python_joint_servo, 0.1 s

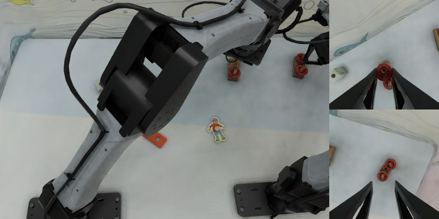R joints -29 102 74 -51 -10 -43, 332 -383 84, 24 5 -97, 25 -97 1, 48. L joints -52 136 117 -46 -10 -19, 370 -193 63, 39 -21 -90, -51 -86 -2, 33. Camera -8 50 574, 40 -5 -92, -7 -100 3
right.servo_j([-0.513, 1.779, 1.298, -0.898, -0.171, -0.746])
right.gripper.move(0.048)
left.servo_j([-0.902, 2.375, 2.041, -0.805, -0.174, -0.326])
left.gripper.move(0.033)

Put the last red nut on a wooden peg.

left.servo_j([-0.903, 2.385, 2.048, -0.810, -0.177, -0.325])
left.gripper.move(0.025)
